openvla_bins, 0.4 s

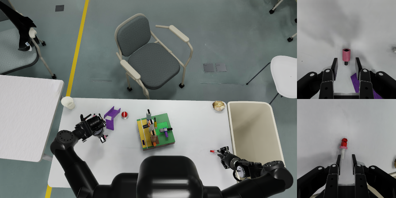R 441 336 1286, -19 -8 98, -9 -99 -10, 24. L -300 237 1331, -1 41 91, -51 -78 35, 37. Camera 1372, 0 -41 -91

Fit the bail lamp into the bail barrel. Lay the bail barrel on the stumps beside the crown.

129 128 129 130 128 131 70 128 128 128 128 128 128 109
